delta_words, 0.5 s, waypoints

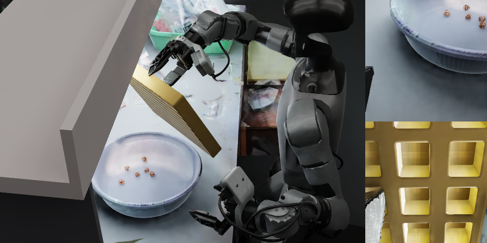R -55 599 944, -66 51 -56, -38 -86 -33, 54. L 48 758 734, -75 28 60, 62 -2 79, 82. Camera 917, 0 60 80, 100 0 0

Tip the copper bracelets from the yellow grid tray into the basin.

R right 61 down 68 away 82 tipaway 16 ccw 17 tipright 16 close 41 L right 0
